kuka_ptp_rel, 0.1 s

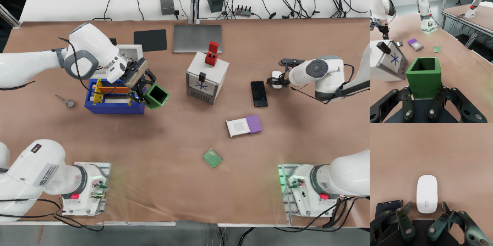R joints -7 25 4 -134 -98 176 102, 510 -467 10, 33 -5 -94, -13 -99 1, 85. L joints 64 74 -93 -140 45 126 57, 345 187 215, -30 -56 -78, -88 48 -1, 65. Camera -16 32 933, 31 2 -95, 0 -100 -2

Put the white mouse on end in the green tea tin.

R: PTP_REL {A1 0.02, A2 0.03, A3 -0.02, A4 0.02, A5 -0.01, A6 0.07, A7 0.01}
L: GRIP(25.9)
